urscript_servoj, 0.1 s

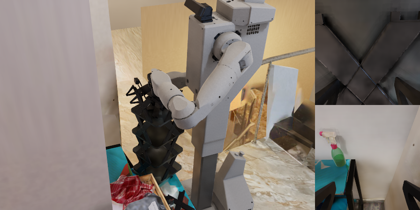R joints 32 -3 -3 126 -5 -25 0, 443 -242 270, 93 1 -36, 0 -100 -2, 89. L joints 70 32 -96 -121 -15 25 82, 328 -36 313, -10 -4 -99, -43 90 1, 72. Camera 879 1502 1443, -28 -78 -56, -94 34 0
servoj([0.5524, -0.0449, -0.0520, 2.1940, -0.0842, -0.4428, 0.0070]) # right
rq_move(2) # right
servoj([1.2161, 0.5569, -1.6768, -2.1124, -0.2630, 0.4410, 1.4307]) # left
rq_move(50) # left

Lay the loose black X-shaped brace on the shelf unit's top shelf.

servoj([1.2199, 0.5562, -1.6745, -2.1152, -0.2651, 0.4399, 1.4303]) # left
rq_move(40) # left
